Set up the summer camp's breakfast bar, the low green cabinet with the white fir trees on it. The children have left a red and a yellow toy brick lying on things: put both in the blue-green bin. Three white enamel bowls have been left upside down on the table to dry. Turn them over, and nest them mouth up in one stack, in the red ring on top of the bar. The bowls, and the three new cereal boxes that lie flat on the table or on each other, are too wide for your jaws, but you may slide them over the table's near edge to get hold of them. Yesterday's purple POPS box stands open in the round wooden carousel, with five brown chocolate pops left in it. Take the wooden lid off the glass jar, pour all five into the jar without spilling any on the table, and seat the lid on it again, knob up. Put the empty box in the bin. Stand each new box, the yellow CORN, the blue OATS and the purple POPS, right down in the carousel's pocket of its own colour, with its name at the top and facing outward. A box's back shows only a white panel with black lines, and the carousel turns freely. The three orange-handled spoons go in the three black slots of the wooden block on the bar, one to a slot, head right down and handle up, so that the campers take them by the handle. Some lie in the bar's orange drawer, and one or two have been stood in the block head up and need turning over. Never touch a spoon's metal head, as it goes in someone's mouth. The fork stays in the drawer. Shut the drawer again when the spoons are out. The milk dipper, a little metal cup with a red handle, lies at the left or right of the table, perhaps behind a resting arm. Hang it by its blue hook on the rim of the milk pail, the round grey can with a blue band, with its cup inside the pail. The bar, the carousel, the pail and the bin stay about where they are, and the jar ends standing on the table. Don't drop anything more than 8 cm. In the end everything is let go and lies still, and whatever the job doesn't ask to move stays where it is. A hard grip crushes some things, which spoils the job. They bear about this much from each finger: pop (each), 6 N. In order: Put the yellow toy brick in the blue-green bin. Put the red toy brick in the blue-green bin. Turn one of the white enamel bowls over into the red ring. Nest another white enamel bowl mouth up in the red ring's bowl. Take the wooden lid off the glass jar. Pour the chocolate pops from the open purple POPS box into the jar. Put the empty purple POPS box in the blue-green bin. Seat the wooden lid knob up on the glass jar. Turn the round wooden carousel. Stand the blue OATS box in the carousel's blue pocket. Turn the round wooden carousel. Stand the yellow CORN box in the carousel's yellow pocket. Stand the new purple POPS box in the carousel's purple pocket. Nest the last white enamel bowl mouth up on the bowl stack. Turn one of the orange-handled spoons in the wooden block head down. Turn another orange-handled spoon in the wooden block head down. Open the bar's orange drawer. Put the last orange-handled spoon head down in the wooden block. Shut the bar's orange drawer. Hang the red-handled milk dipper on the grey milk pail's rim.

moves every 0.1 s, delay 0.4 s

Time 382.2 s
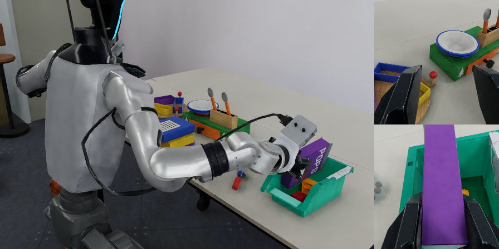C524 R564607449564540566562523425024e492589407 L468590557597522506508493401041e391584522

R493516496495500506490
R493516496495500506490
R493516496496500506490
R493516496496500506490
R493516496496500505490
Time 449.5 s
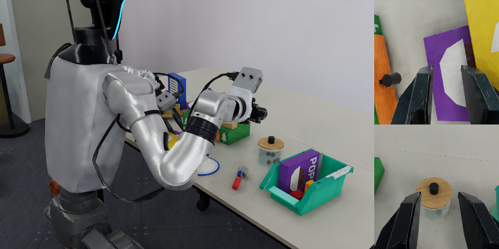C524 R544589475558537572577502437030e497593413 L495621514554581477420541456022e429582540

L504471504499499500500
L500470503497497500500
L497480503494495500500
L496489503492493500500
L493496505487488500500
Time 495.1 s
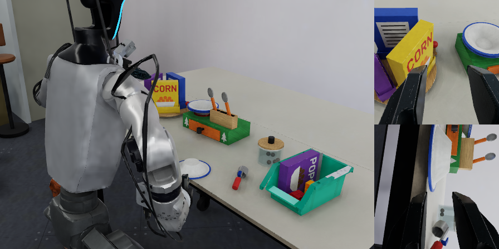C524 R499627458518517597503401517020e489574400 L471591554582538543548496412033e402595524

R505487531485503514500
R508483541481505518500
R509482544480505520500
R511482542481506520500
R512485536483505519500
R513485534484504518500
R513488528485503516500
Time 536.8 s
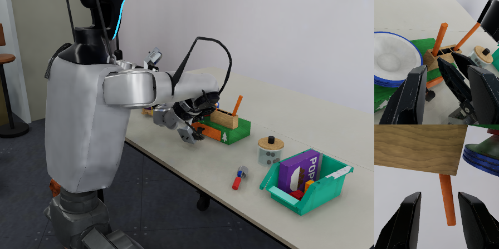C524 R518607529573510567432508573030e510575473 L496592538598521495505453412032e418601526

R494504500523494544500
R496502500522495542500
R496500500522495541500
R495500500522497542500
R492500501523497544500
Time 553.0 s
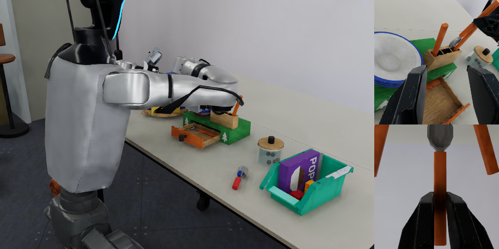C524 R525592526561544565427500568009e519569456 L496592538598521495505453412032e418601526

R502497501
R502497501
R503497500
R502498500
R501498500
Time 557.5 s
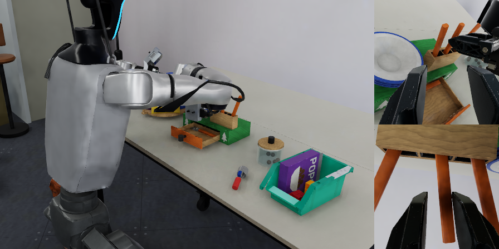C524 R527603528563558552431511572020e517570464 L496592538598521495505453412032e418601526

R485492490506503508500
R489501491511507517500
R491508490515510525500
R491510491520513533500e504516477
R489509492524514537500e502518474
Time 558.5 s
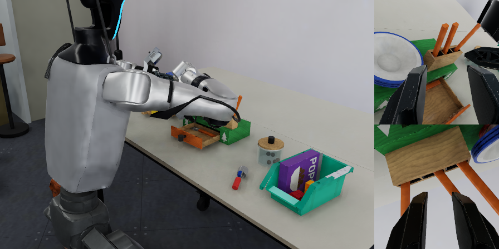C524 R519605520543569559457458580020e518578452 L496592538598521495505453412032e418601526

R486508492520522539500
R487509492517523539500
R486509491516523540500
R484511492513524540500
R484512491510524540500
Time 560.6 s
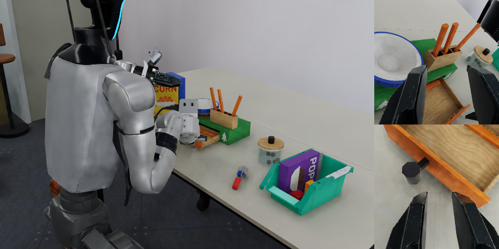C524 R501623509503560580600500496020e481613440 L496592538598521495505453412032e418601526

hold
hold
R503504507499501500500
R506509514
R515509520
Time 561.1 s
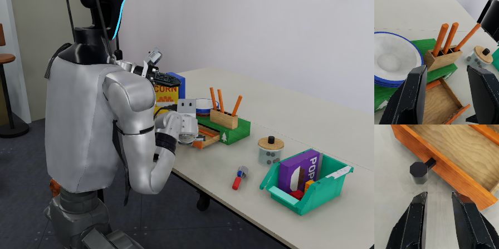C524 R500623509501559580600501498020e481613441 L496592538598521495505453412032e418601526

R522506522
R528503524
R529503524
R525503521
R522503517
R517502513
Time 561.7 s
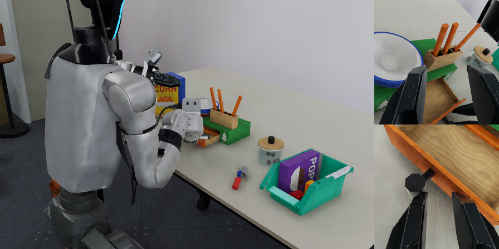C524 R507625518501560580600500499020e485612448 L496592538598521495505453412032e418601526

R515500510
R510499506
R506498503
R504498502
R504497501
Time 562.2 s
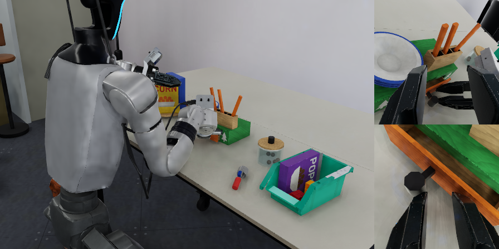C524 R513626525500561579600501499020e489610454 L496592538598521495505453412032e418601526

R504497501
R503497502
R503497502
R502498501
hold
hold
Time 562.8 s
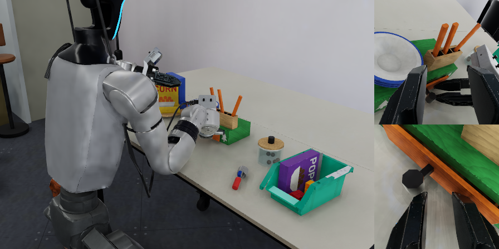C524 R514626525500561579600502498020e490609455 L496592538598521495505453412032e418601526

hold
R494492493
R487485487
R484487479502502495500
R486493475504503491500
R490498468508505482500
R494498464512506476500
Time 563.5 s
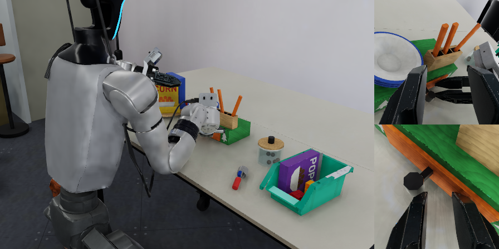C524 R512622523502559581600501497020e487610451 L496592538598521495505453412032e418601526

R496497462514507474500
R497492465515506473500
R498492463514506476500
R500493459514506479500
R506497448512507487500
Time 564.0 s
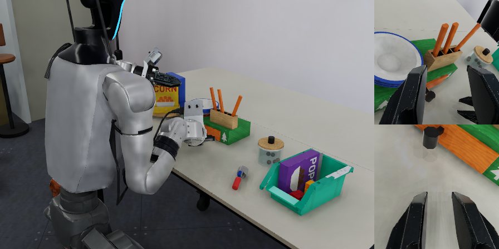C524 R509625508522549585597480487020e475612436 L496592538598521495505453412032e418601526

R511498439512509492500
R521496432508509504500
R527497427505509514500
R534496431500507526500
R537496434497506533500
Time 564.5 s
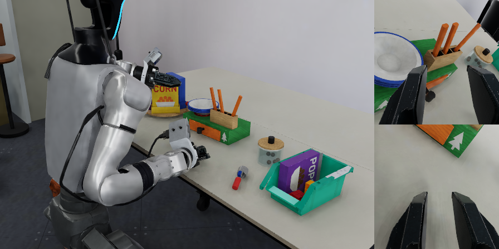C524 R512624485543524587586459469020e462603415 L496592538598521495505453412032e418601526

R532497447496504533500
R526498457496504529500
R514500473498504518500
R507501484498503509500
R502502490499503504500
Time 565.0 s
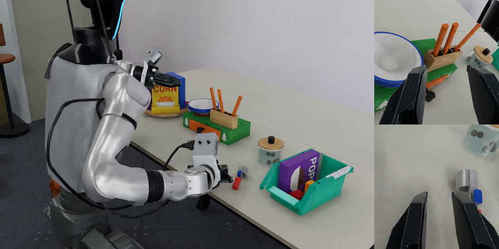C524 R526622460536540584593490465020e467593404 L496592538598521495505453412032e418601526

R501502492498502502500
R501501492
R501501492
R501501494
R500501496
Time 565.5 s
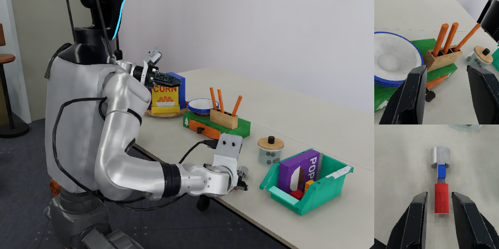C524 R528621457533544583593501463020e472590402 L496592538598521495505453412032e418601526

R500501498
hold
hold
hold
R502508505499500500509
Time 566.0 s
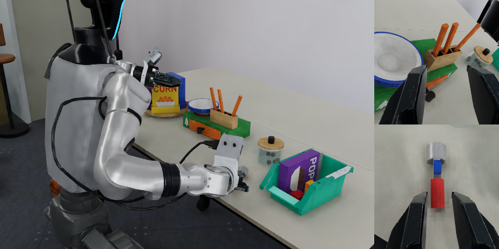C524 R529621455534546582592501462020e472590402 L496592538598521495505453412032e418601526

R504516511498499500509
R504523516497499501505
R504524515496499502500
R501518509497499502500
R499510504
R498504502
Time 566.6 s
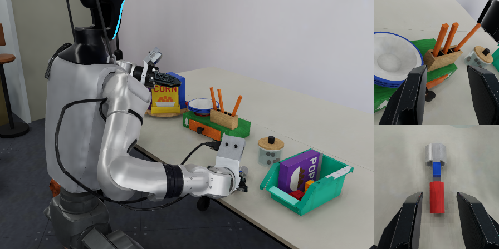C524 R531626459533546582593501462028e474592403 L496592538598521495505453412032e418601526

R499502502
R499501502
R499501502
R499500502
hold
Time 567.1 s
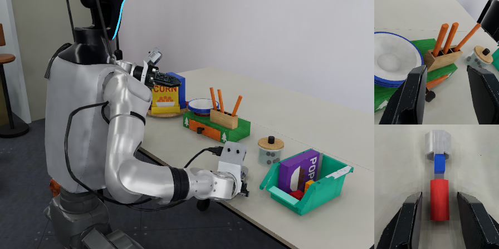C524 R531629460532549581593501463028e476594405 L496592538598521495505453412032e418601526

hold
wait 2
R500500500500500500472
R500500500500500500472
R500500500500500500486
R500500500500500500487
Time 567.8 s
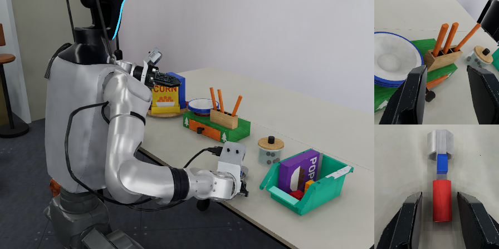C524 R530629460532549581593501463028e476594405 L496592538598521495505453412032e418601526

R500500500500500500487
R500500500500500500487
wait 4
R500487500
R500473501
R500464505501504502490
R500462511502507504490
R499468522501511508490
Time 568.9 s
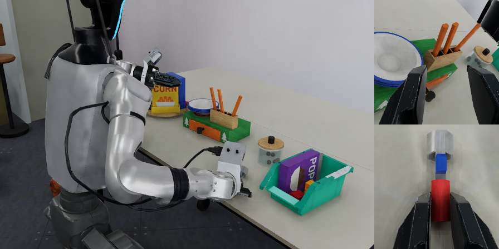C524 R530628461531549581593501464014e476593404 L496592538598521495505453412032e418601526

R499474530501515511490
R497482532500516511490
R494489530499514510490
R494496527497512507490
R496499526496512505490
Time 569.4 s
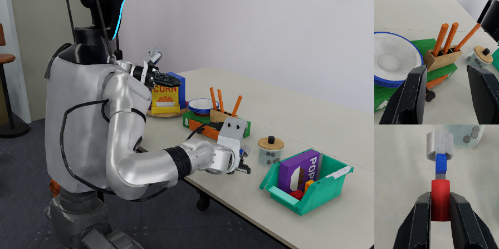C524 R532612469540549577586508450014e481592405 L496592538598521495505453412032e418601526

R495504526495512503490e523514528
R495507528495512501490e521513531
R495509533495515499490
R494511539496518498490
R491516540495522496490
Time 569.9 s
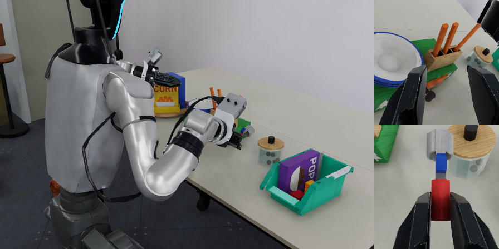C524 R532608481552552567574511434014e490601417 L496592538598521495505453412032e418601526

R491520539495524494490
R494524530495521492490
R495527523496515492490
R498531513497508493490
R497533510499503496490e483505502
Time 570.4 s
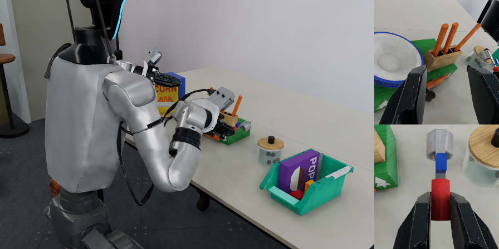C524 R529613498570553548552508415014e492609436 L496592538598521495505453412032e418601526

R498526506e487503499
R499517506
R498506506501498498490
R497502505
R496499505
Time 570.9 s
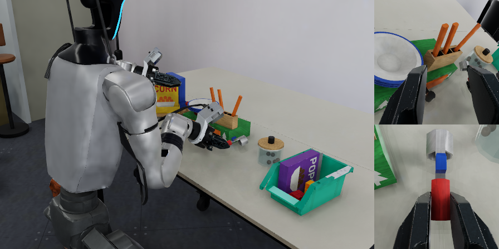C524 R528627502579551533538501407014e485612444 L496592538598521495505453412032e418601526

R496499505
R496499505
R497499505
R498499504
R498499503
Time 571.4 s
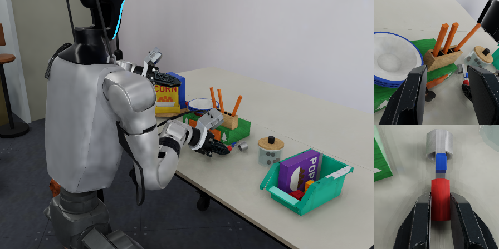C524 R529629503580550533538501407014e483613444 L496592538598521495505453412032e418601526

R499499502
hold
hold
hold
hold
hold
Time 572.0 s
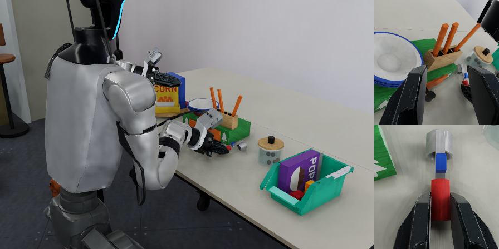C524 R528629503580550534539500408014e483613444 L496592538598521495505453412032e418601526

hold
hold
R500500500500500500514 L500500500500500500495
R500500500500500500512 L500500500500500500495
R500500500500500500508
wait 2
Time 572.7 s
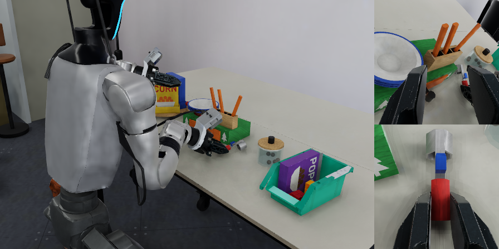C524 R528629504580550534540500408015e483613444 L496592538598521495505453412031e418601526

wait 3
R493491497
R486483494
R484477491 L506504492502500506500
R486477491500498500500 L512508484504500512500
R498477488501495499500 L518514472505501517500
R509478485501493499500e505499489 L520519467506501520500
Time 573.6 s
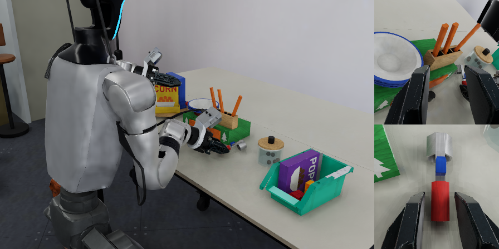C524 R527626503581548534539500408024e483613443 L496592538598521495505453412028e420601527

R522471478502489498500e516494481 L523525461507501522500
R528464474503485498500 L524529459508500524500
R531457468504481497500 L529538454510497526500
R529454468506480498500 L533544450512495527500
R522456469507481498500 L534549451514492524500
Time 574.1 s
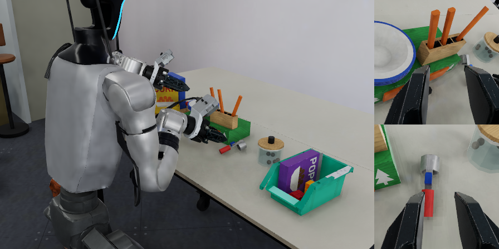C524 R527615498578546542547501412024e486611438 L504596529591542499516464408028e431600527

R519460470506483498500 L533551457516490521500
R517467474506487498500 L525544469515490515500
R515472477505490498500 L519533478513492511500
R511483484504496499500 L510518492508495505500
R509490489 L505506496505498502500
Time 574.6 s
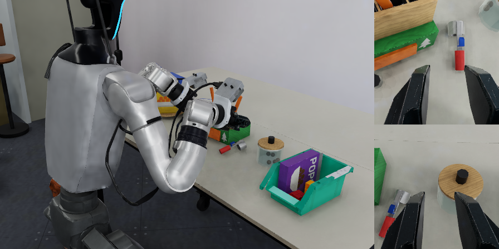C524 R538597485564539566571502429024e496602424 L519614507570570512531486406028e451599519

R506495494 L502500500
R506498494 L502498498
R505498495 L502497497
R505498495 L502497497
R504499496 L502497498
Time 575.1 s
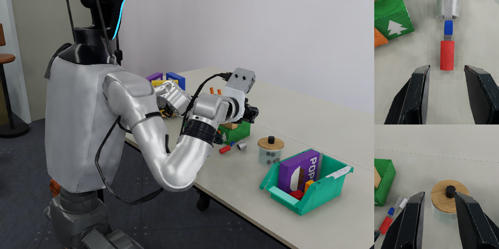C524 R541591481557535574578504438024e497596416 L523623502561575525539499408028e458598510

R502500497 L501498499
R501500498
hold
hold
hold
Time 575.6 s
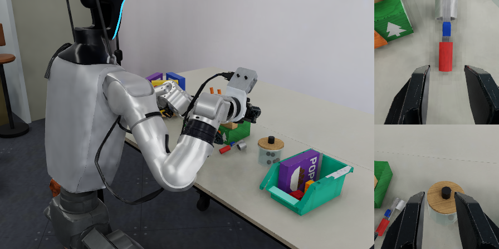C524 R542590480558535573577505436024e497596416 L523622502562574525538500408028e459598509

hold
L506509502499501499500
L512518504
L515525507
L516525510501500500500
L510517506
L505508504
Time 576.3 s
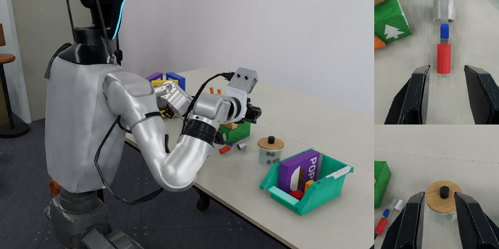C524 R542590479559535573577504436024e497596416 L525624502563574524537499407028e459598509

L501502501
hold
hold
hold
L501500501500500500472
